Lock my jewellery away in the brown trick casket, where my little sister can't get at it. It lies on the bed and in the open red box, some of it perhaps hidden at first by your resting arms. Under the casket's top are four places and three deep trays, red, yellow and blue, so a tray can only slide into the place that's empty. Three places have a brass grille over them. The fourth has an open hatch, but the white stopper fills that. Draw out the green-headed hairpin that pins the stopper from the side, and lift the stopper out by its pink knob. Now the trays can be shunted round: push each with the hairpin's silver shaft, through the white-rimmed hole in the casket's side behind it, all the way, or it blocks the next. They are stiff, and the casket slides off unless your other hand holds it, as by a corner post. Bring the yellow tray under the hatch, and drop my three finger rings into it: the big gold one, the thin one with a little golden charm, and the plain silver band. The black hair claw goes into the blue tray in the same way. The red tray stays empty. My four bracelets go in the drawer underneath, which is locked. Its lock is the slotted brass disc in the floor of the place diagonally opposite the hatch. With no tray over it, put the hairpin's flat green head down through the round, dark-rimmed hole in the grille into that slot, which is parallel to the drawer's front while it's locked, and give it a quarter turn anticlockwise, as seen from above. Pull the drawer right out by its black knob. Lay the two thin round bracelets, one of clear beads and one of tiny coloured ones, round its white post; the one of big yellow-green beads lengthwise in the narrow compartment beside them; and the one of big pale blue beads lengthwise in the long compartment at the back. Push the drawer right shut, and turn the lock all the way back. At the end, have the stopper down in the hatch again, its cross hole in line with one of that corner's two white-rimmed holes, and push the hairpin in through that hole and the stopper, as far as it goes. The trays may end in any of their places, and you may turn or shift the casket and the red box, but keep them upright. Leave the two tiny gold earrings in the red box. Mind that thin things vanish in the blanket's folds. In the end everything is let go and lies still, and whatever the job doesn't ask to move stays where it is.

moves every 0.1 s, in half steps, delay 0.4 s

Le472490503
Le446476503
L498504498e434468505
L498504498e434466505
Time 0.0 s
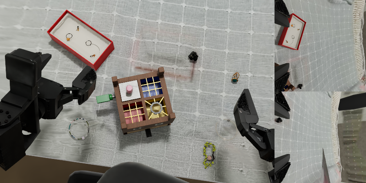C575 R568660297497526597600505502082e564637150 L462660312526557578595499469083e419650198

L498506498e437462508
L500506498e439460508
L499506496e441458512
L502506498e443454513
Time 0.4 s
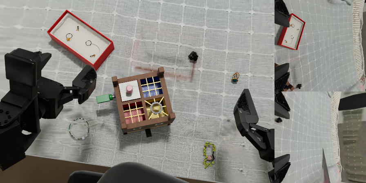C575 R568660297497526597600505502082e564637150 L462659312526556579595499469083e410645199

L500506498e444452517
L499506496e448450519
L499506496e451450520
L501506496e453448524
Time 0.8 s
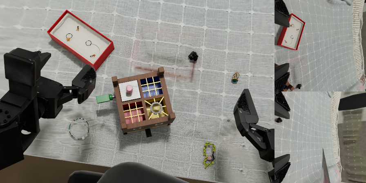C575 R568660297497526597600505502082e564637150 L462659312526556579595499469083e397637201

L499506496e456446528
L499506496e460444529
L499508496e464444530
L499508496e467444534
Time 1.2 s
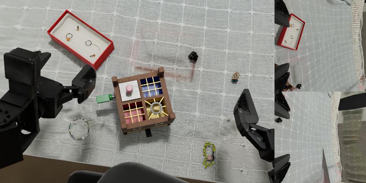C575 R568660297497526597600505502082e564637150 L462659312526556579595499469083e387627205

L499508496e471444535
L500506498e474442539
L500506498e478442540
L499506496e483442541
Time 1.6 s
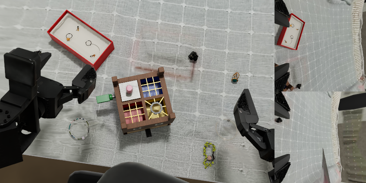C575 R568660297497526597600505502082e564637150 L462659312526556579595499469083e379616211

L497506496e487452535
L498506498
L498504498
hold
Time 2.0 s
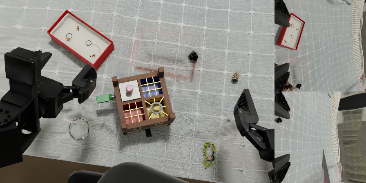C575 R568660297497526597600505502082e564637150 L462659312526556579595499469083e374605218

hold
hold
hold
R479508508491480497460 L503508495487516506460
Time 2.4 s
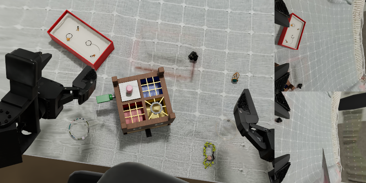C575 R568660297497526597600505502082e564637150 L462659312526557578595499469083e373600222

R458516515483460493460 L509516490474534512460
R457510523482452489462e624518565 L509514494473540519463
R458510525484452490476e625514581 L511516492475538522475
R460514525484452488492 L514522490478540526491
R460516525482454487500 L516526485478540528500
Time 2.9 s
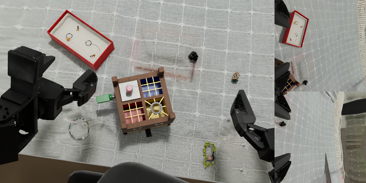C575 R564663298487531594599505512072e570638153 L463662309531563571592499461074e373597225

R456514526484454486500 L517530483479540530500
R454514526486452486500 L519532483477540530500
R453518524485452484500 L517534481476540528500
R453518524487452482500 L517532481476540528500
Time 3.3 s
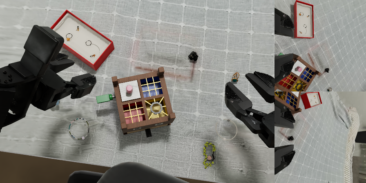C575 R554666301458545579589502545041e592640169 L467667306537580547577502436043e376582242

R451518522489450482500 L515530481479540530500
R453520522489450482500 L517528483481540532500
R453520524491452479500 L514524486485540533500
R453520524492452479500 L511518490487542533500
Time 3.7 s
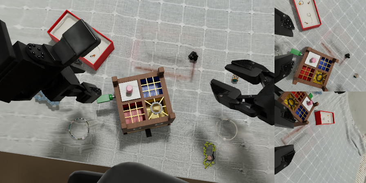C575 R544670305440558555568501573041e608637193 L470673301529593522555503416043e391564264

R451518522496452478500 L506510497493524519500
R453520522496452478500 L503502504499506506500
R453520520496450478500
R455522522498452476500
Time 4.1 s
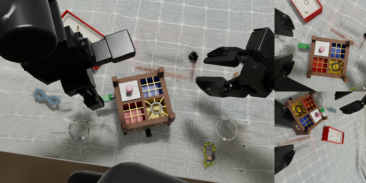C575 R535674309434570528539500592041e613631218 L473678297511599503528500404042e412556279

R455522522500452476500
R457522521500452478500
R478514516500472486500
R497506509499494494500
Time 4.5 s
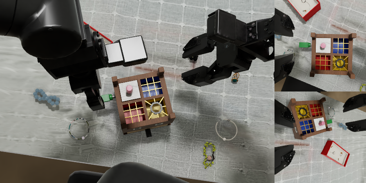C575 R525678313440580503504499600041e606626239 L474679297505600501522500402042e420554282

R505502503
hold
hold
hold
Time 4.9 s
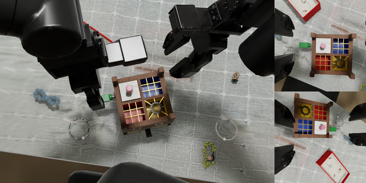C575 R518681316451586489479500598041e597622252 L474679297505600501522500402042e420554282

R495520495
R489542492
R482554489500502500500
R480552489
R480542491
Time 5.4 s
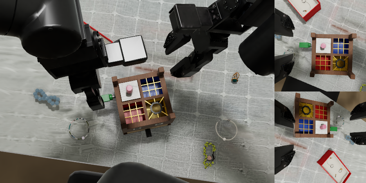C575 R518681316451587490479500598041e597622253 L474679297505600501522499402042e420554282

R482536491
R491522495
R497510496
hold
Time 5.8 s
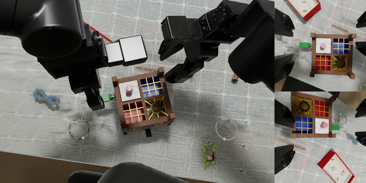C575 R514690315451587491480499598041e594625252 L474679297505600501522499402042e420554282

hold
hold
R500502498500500500460
R500502498500500500460
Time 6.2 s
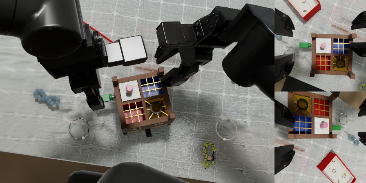C575 R513693314451587490480500598041e593627251 L474679297505600501522499402042e420554282

R500500500500500500469
R500500500500500500487
R500500500500500500487
R500500500500500500487
hold
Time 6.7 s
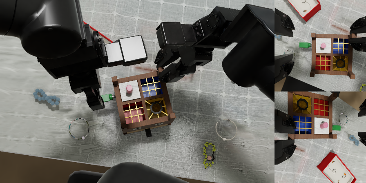C575 R513694314451587490480500598014e593627251 L474679297505600501522499402042e420555283

hold
hold
R498500500
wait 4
L504546501
L506590501
L499572494
L497526492
hold
hold
hold
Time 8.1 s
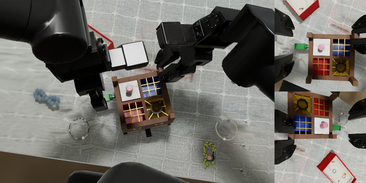C575 R513694314451587490480500598014e593627251 L474689298505600501522500402042e423560285

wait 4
L502524500502502500500
L504548499502504500500
L499560494
L497558494
L497548496
L499538496
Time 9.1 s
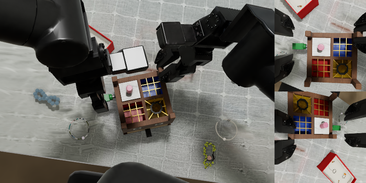C575 R513694314451587490480500598014e593627251 L475693298506600502521501402042e424563287

L500522498
L498510498
hold
hold
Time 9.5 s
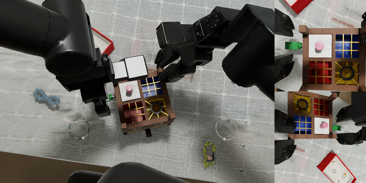C575 R513694314451587490480500598014e593627251 L475703298506600502520500402042e426570289

hold
L498502498498500502460
L498500498498500500460
L500500498500500500466
L500500498500500500481
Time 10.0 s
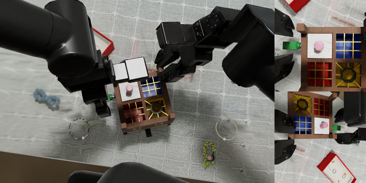C575 R513694314451587490480500598014e593627251 L475705298506600501520500402042e427572289

L500500498500500500481
L500500498500500500481
hold
hold
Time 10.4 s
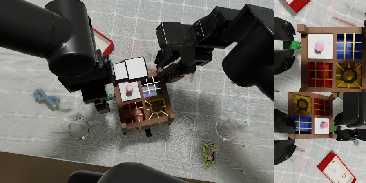C575 R513694314451587490480500598014e593627251 L475705298505600501520500402020e427572289

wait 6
L468500493
L439498488
L420498485
L424498484
L424498484
L422498484
L454498491
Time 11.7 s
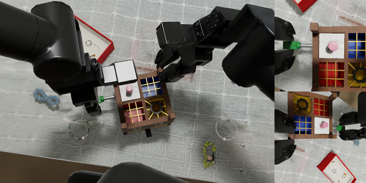C575 R513694314451587490480500598014e593627251 L467705296505600501520500402020e421571287

L486498498
L503496504
L501498504
hold
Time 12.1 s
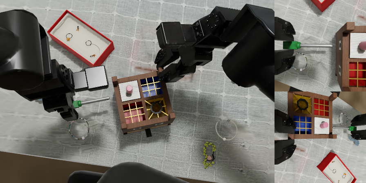C575 R513694314451587490480500598014e593627251 L453705293505600501520500402020e409569282

hold
R504496497500504500490 L481486473496494499490
R508492497500508502490 L462472443491488497490
R521494492500518502490 L461468421487482496490
R529494489500526500490 L473470419487480496490
R532494485500532500490 L495476420487478494490
R535494480500536502490 L511482421487476492490
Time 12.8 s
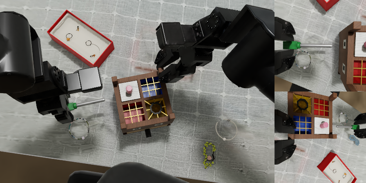C575 R513694314451587491482500598014e593627250 L450703289506600500523498403020e405568279

R539494477500538502490 L534490423485476492490
R534494474500538502490 L546496423485476492490
R530494473500538502490 L559498425484476490490
R530494473500538502490 L560498423484474488490
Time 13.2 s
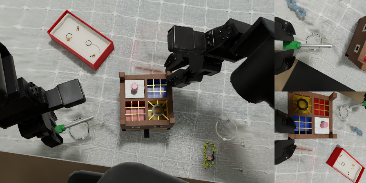C575 R519694311451587501502500600014e598629244 L446697273510599491537488408020e394567270

R530494473500538502490 L563500427484474488490
R530494473500538502490 L563502427482476491490
R526494471500538502490 L570508444484476490490
R523494470500540502490 L576514457486478490490
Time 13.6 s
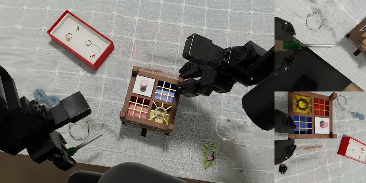C575 R527694307453587515530500596014e602634233 L456696258519597483551476418020e391571268

R521494470500540502490 L579522477486480490490
R519494470500538502490 L582528493489480492490
R519498470507534507490 L583532515490482491490
R509496480500524500490 L548520510493492495490
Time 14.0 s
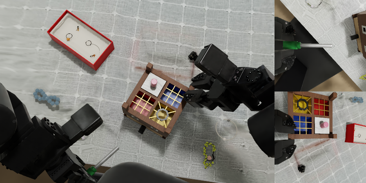C575 R533694301459587527555500584014e600641222 L470697246529593478563464431020e393578270

R506496477493526497490e345560446 L548522520495492495490
R499500482493520497490e358548465 L534514511497494496490
R495504481493514497490e377536466 L515508508
R492506479493510497490e413524474
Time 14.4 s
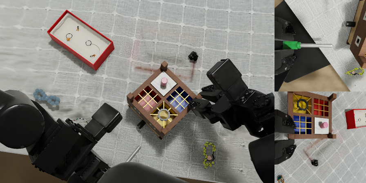C575 R538693296465585539574499568014e591649209 L485702245538589475569455443020e401586277

R491506481494504499490e451512484
R494508489
R497504496
R495504497
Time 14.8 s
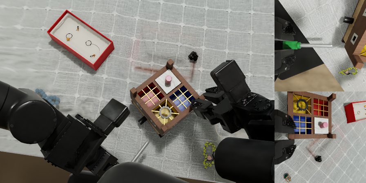C575 R539693295469586541579499561014e577655203 L490704247541588475570453446020e404589280

R495504497
R497502496
R497502496
R497502496500500500527
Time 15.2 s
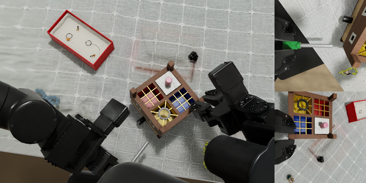C575 R539693294470586541580500559014e571656201 L490704247540588475570453446020e404589280

R495502497500500500527
R497502496498498500524
R500500498500498500511
hold
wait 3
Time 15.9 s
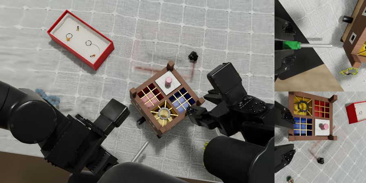C575 R538694294470587540580500560038e571656201 L490704247540588475570453446020e404589280

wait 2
R508468489
R518436477
R543432481e520496501
R565452477e559484488
R579476499502504502500
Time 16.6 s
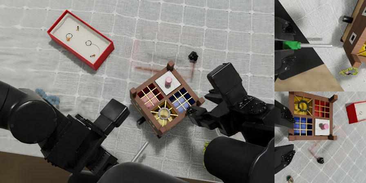C575 R539693293470587540580500560040e572656201 L490704247540588475569453446020e404589280

R567490523507502503500
R499502543509502505500
R440504554509504505500
R392506548505500505500
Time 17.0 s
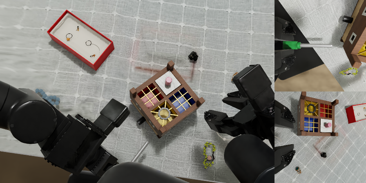C575 R548682289469586540580501561040e579654202 L490704247540588475569453446020e404589280

R389504541505498503500e418512542
R383504525e414508534
R383504515
R426502508
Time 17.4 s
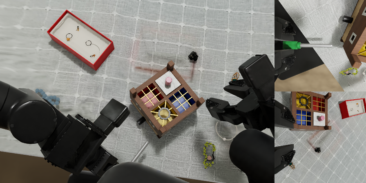C575 R545682297468583545581500559040e574655203 L490704247540588475569453446020e404589280

R474502502
hold
hold
hold
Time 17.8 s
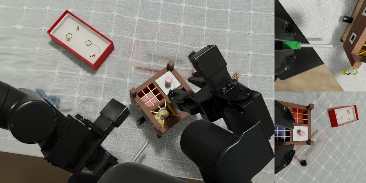C575 R524683302466582546580500560040e560657210 L490704247540588475569453446020e404589280

R494518511
R487534520
R485540519
R487540518
R490532516
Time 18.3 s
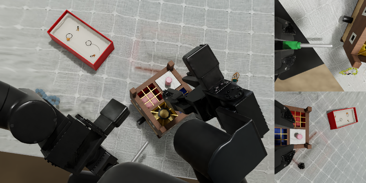C575 R522683303466582546580499560040e558657210 L490704247540588475569453446020e404589280

R492522515
R496510511
R499502504
hold
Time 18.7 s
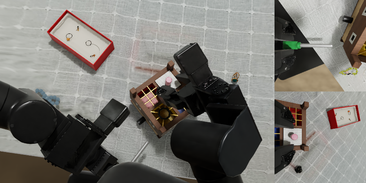C575 R519691307466582546580500560040e555657209 L490704247540588475569453446020e404589280

hold
R500498502500502500492
R500498502500502500492
R498498500500500500484
